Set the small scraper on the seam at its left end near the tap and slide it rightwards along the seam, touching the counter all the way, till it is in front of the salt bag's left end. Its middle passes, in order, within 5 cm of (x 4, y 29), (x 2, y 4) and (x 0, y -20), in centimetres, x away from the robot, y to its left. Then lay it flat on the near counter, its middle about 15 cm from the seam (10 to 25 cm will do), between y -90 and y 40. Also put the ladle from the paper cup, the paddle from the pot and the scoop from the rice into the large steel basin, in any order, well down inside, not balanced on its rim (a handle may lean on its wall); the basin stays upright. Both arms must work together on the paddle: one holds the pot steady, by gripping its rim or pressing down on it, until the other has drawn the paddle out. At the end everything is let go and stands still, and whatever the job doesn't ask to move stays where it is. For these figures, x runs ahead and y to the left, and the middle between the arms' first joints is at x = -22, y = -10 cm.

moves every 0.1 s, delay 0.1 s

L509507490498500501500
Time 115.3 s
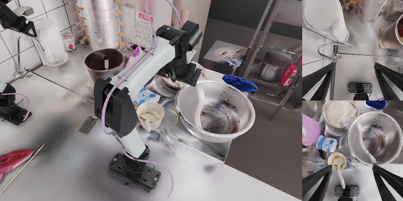C545 R530622399521589541589500455090 L353621483518589542590502457090

L517514480497499501500
L524521471495499501500
L515513477498497500500
L513511480499494501500
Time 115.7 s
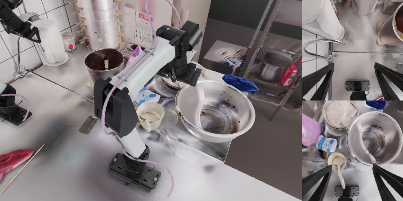C545 R530622399521589541589500455090 L361627475518591536588501453090

L515513479498493501500
L521519473497494502500
L513513480498494501500
L511513481498492501500
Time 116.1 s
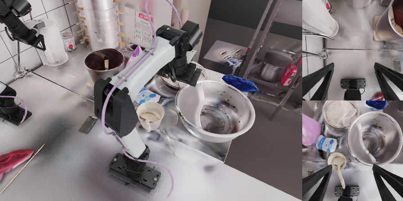C545 R530622399521589541589500455090 L368632467516593533588501453090

L513514480498492501500
L519519473497493501500
L512514481498493501500
L511513482498491500500
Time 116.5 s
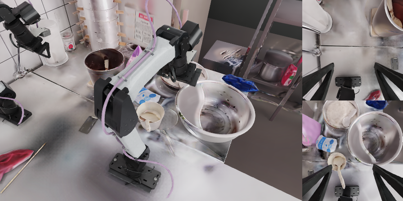C545 R530622399521589541589500455090 L374637459514595529588501452090

L513514480498491501500
L519520473497493502500
L513516481497494502500
L512517483497492502500
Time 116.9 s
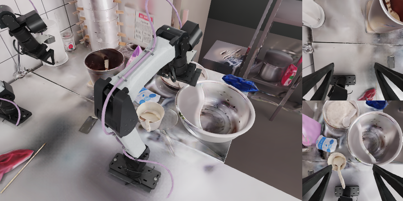C545 R530622399521589541589500455090 L380641451513596526589501453090

L514518482497492502500
L520522474496494503500
L514518481497494503500
L513517482498493503500
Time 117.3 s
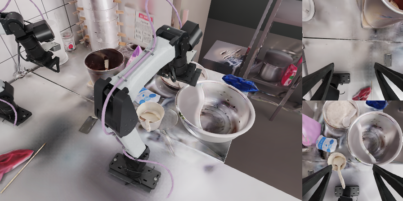C545 R530622399521589541589500455090 L386647444511597522589500455090

L514518480498493502500
L519522474497494503500
L513519482497494503500
L513518482497493503500
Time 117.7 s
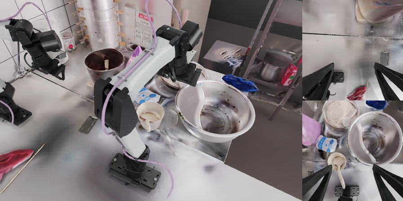C545 R530622399521589541589500455090 L393653436509598520590500457090

L515519479496494503500
L519523472495495504500
L514518478496495503500
L515516478496495502500
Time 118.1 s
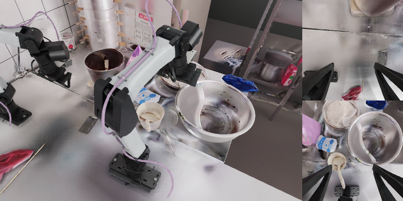C545 R530622399521589541589500455090 L399659430506598517591502458090

L517515476495495501500
L522519470495496502500
L517514477495496502500
L518513477495495501500
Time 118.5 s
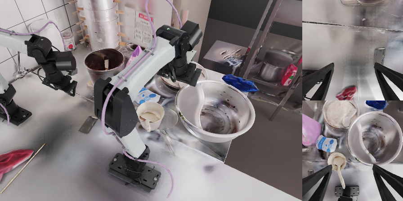C545 R530622399521589541589500455090 L405665422504599513592502460090

L519513475495495501500
L523517470495496502500
L517514476495497503500
L517514477495496503500
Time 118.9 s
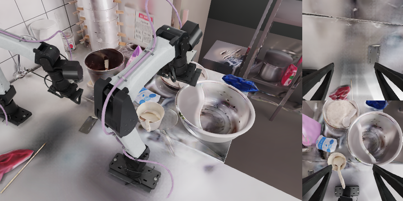C545 R530622399521589541589500455090 L412670414503599510592501460090

L518514475495496503500
L521517472495496503500
L514516475495497503500
L510513480496496503500
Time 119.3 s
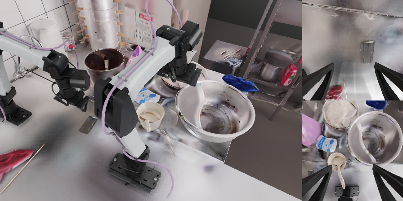C545 R530622399521589541589500455090 L419675407502600505593500462090

L509510483496496503500
L510509483497497503500
L507510485497498503500
L503509487498498504500
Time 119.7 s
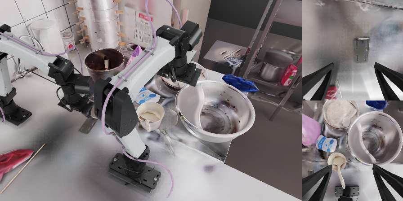C545 R530622399521589541589500455090 L423678403502600503593499463090

L502506490498498504500
L502505491498498504500
L501506491498498504500
L500507491499498504500
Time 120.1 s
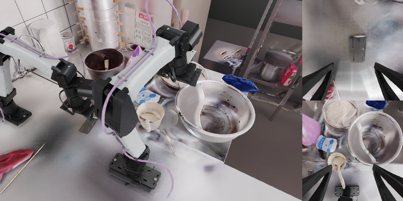C545 R530622399521589541589500455090 L425679401502600501593499464090

L499507491499498504500
L498505493499498504500
L497503496499498504500
L496502498499499503500
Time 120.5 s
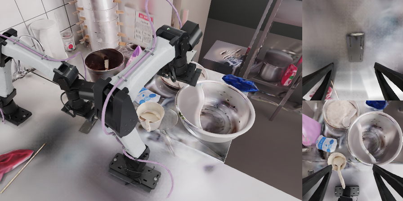C545 R530622399521589541589500455090 L426680399501600500593499464090

L495502498500499504500
L494503498500499504500
L494503499500499504500
L494502499500499504500
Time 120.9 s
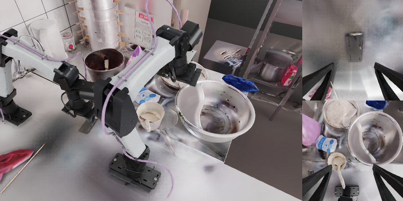C545 R530622399521589541589500455090 L426681399501600500594499465090

L494501499500499503500
L496500499
L497500500
hold
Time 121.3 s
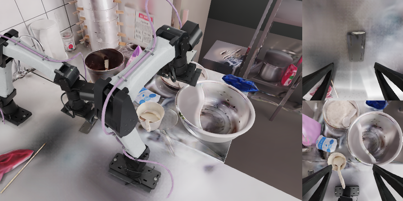C545 R530622399521589541589500455090 L425681398499600500594501465090

hold
hold
hold
L501509495500499500491
L501518490500498501491
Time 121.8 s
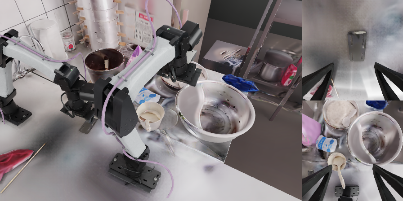C545 R530622399521589541589500455090 L425681398498600500594502466086

L501518490500498501495
L502521490500498501494
L502520493500498500494
L501517495
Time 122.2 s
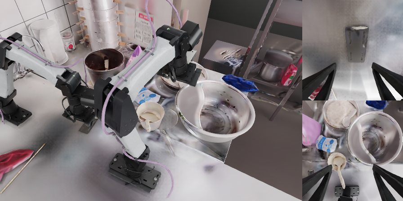C545 R530622399521589541589500455090 L425687395496600500594503467076

L500516496
L499515498
L499515499
L498516500
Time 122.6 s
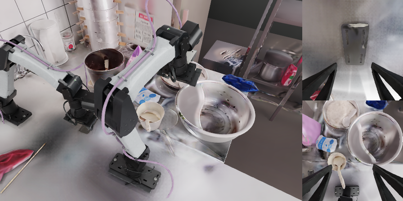C545 R530622399521589541589500455090 L426690394497600500595503468076

L498515500
L499514499
L499514499
L498513500
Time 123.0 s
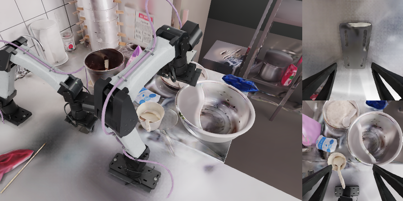C545 R530622399521589541589500455090 L426692394497600500595503468076

L497511500
L497509500
L497509500
L497509500
L497509500
L497509500
L497509500
L497509500
L497509500500500500460
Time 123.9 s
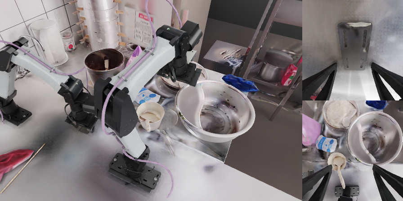C545 R530622399521589541589500455090 L426693394497600500595503468076

L497509500500500500460
L495508500501500501460
L495508501501500501460
L495508501501500501460
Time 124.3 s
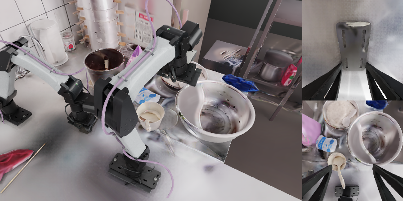C545 R530622399521589541589500455090 L427693394498600500595502469051

L495508501501500501460
L495508501
L495508501
L495508501
L495508501
L495508501
L495508501
L495508501
L495508501
L495502501
L495497501
L495486501
L495475501
L491459505
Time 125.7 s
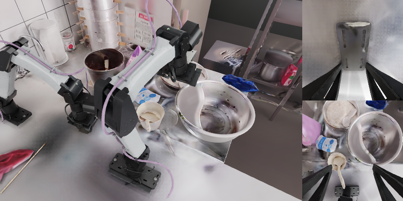C545 R530622399521589541589500455090 L425693394496600500595504469051

L491443509
L482448519504501496490
L474460527506502495490
L469477533508502496490
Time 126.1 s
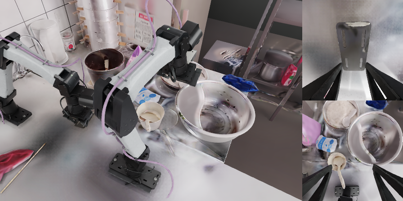C545 R530622399521589541589500455090 L422680396498600501595502469051

L467489539510502497490
L470493540511502496490
L472492540511503494490
L486489530508503493490
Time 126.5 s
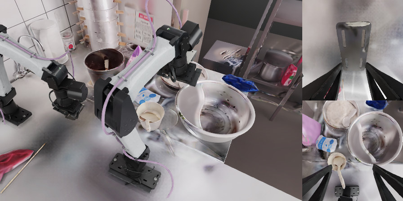C545 R530622399521589541589500455090 L408680406496600509595507469051

L487489530508503492490
L485491532509503492490
L475493538510503493490
L484491530509503493490
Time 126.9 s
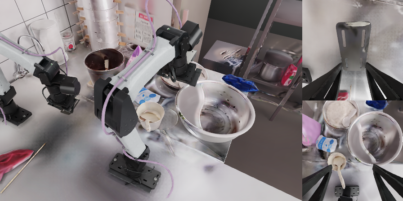C545 R530622399521589541589500455090 L400680415499599515595506469051

L486491530509503493490
L484493532510504493490
L476494538511503493490
L484492530509503494490
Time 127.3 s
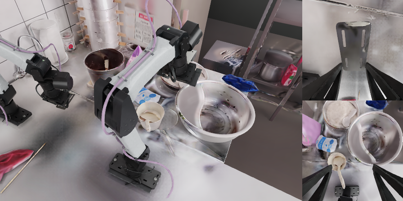C545 R530622399521589541589500455090 L393680422502598520595505469051

L486492530510504493490
L483494532510504494490
L473496538512504495490
L483493530510504495490
